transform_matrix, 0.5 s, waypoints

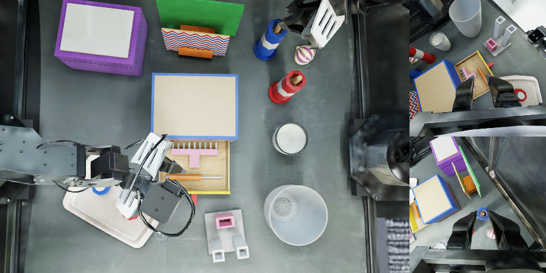R 278 -180 172, 25 57 -79, 86 -50 -9, 26. L -42 36 118, -17 -61 -77, -88 45 -16, 30. Camera -5 -1 700, 8 -3 -100, 0 -100 3
right matrix: 0.448 0.860 0.245 0.278 0.654 -0.502 0.566 -0.180 0.610 -0.093 -0.787 0.172; gripper: 0.026
left matrix: -0.449 -0.877 -0.170 -0.042 -0.652 0.451 -0.609 0.036 0.611 -0.163 -0.775 0.118; gripper: 0.030

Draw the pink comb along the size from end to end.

right matrix: 0.447 0.861 0.245 0.278 0.655 -0.501 0.566 -0.180 0.610 -0.093 -0.787 0.172
left matrix: -0.842 -0.516 -0.155 -0.028 -0.447 0.830 -0.335 0.021 0.301 -0.213 -0.930 0.125; gripper: 0.038
